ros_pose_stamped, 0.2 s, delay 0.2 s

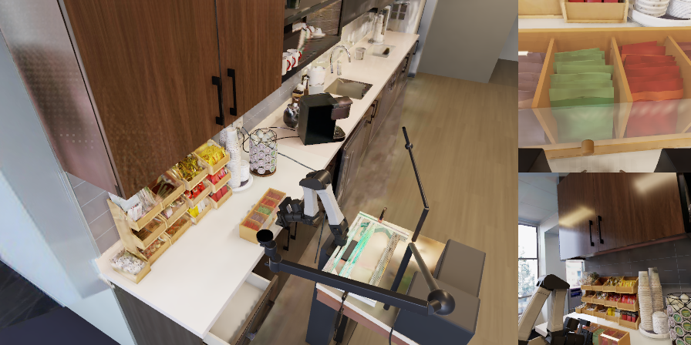R 366 -15 18, 89 -2 -46, -1 -100 3, 30. Camera -288 1159 1369, 45 -67 -60, -83 -56 0
pose: {position: {x: 0.3660, y: -0.0155, z: 0.0185}, orientation: {x: 0.854, y: 0.004, z: 0.521, w: 0.012}}
gripper: {position: 0.0303}

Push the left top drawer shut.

pose: {position: {x: 0.3516, y: -0.0044, z: 0.0424}, orientation: {x: 0.834, y: 0.015, z: 0.551, w: -0.010}}
gripper: {position: 0.0299}
